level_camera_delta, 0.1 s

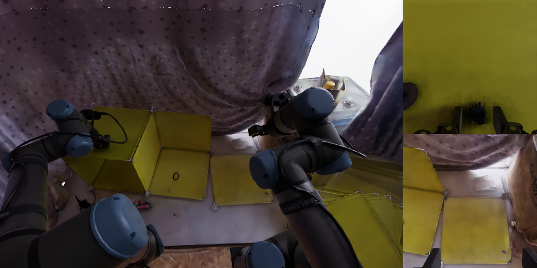R 235 549 467, -4 88 47, 100 1 6, 88. L -470 707 535, -1 96 26, 100 0 5, 38. Camera 1094, -1 76 65, 100 1 0

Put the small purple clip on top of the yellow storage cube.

L496476500500501500501
